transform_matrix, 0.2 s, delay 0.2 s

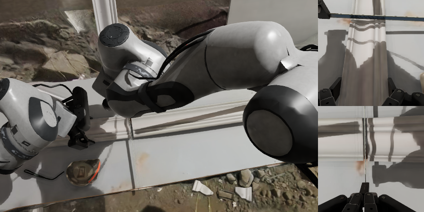R 584 24 56, 8 0 -100, 4 100 0, 2. L 507 152 32, 3 -42 -91, -100 2 -4, 78. Camera 72 19 963, 46 -9 -88, -19 -98 0
right matrix: -0.996 0.038 0.077 0.584 0.038 0.999 0.000 0.024 -0.077 0.003 -0.997 0.056; gripper: 0.002
left matrix: -0.035 -0.999 0.025 0.507 -0.905 0.021 -0.425 0.152 0.424 -0.038 -0.905 0.032; gripper: 0.078

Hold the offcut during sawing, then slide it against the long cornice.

right matrix: -0.997 0.040 0.058 0.581 0.040 0.999 0.001 0.022 -0.058 0.004 -0.998 0.048; gripper: 0.000
left matrix: -0.037 -0.999 0.026 0.506 -0.906 0.023 -0.422 0.153 0.421 -0.039 -0.906 0.032; gripper: 0.038
